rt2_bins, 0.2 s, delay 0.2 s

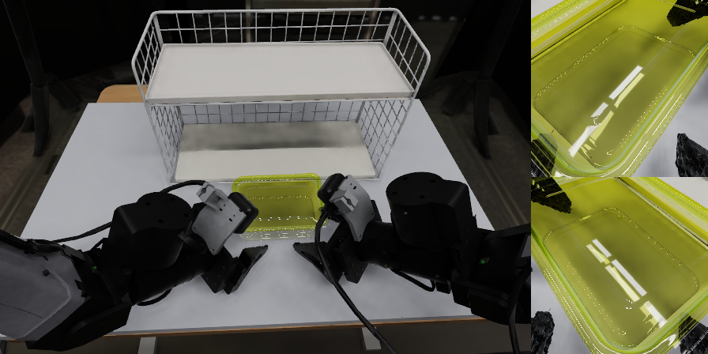R 213 -65 37, 51 65 -56, 78 -62 -1, 78. L 213 42 30, 54 -67 -51, -78 -62 -1, 74. Camera -18 31 464, 62 -5 -78, -5 -100 2

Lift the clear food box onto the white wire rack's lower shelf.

0 128 127 127 128 128 128 44 128 128 127 129 129 128 52
